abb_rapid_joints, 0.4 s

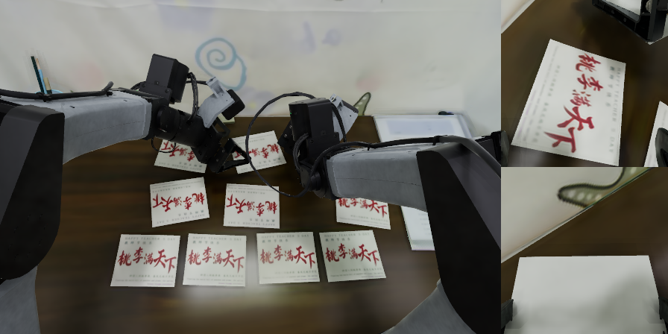R joints 11 103 44 12 26 38, 418 -226 41, 68 -32 -66, -55 -82 -17, 89. L joints -21 126 82 -17 44 29, 416 -52 45, 9 -77 -63, -89 -34 30, 97. Camera 62 -15 580, 48 -11 -87, -11 -99 6
T_ROB_R: MoveAbsJ [10.8,103.2,44.2,12.1,26.4,38.5], vmax, fine, tool0;
T_ROB_R: g_MoveTo 88.9;
T_ROB_L: MoveAbsJ [-20.6,125.8,82.1,-17.1,43.7,28.7], vmax, fine, tool0;
T_ROB_L: g_MoveTo 97.5;

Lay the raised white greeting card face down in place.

T_ROB_R: MoveAbsJ [10.9,109.4,46.9,16.1,34.2,30.9], vmax, fine, tool0;
T_ROB_R: g_MoveTo 86.2;
T_ROB_L: MoveAbsJ [-22.3,126.8,82.6,-17.3,38.1,42.5], vmax, fine, tool0;
T_ROB_L: g_MoveTo 98.2;
